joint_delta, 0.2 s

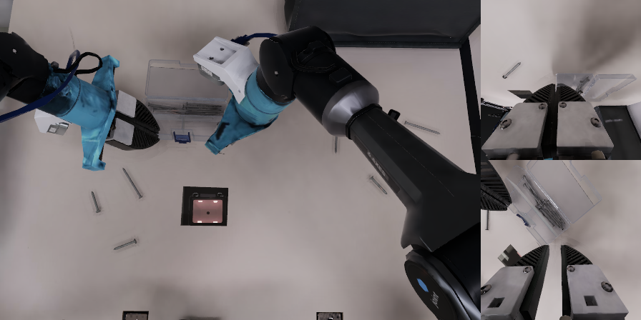R joints 29 116 -88 15 56 -24, 357 -14 36, 5 28 -96, 74 -66 -15, 21. L joints -6 112 -73 -38 60 -71, 349 121 27, -4 -52 -85, 100 -4 -1, 2. Camera 119 -29 692, 27 1 -96, 0 -100 -1

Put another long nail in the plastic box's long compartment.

R470472527464532615501 L500500500500500500498
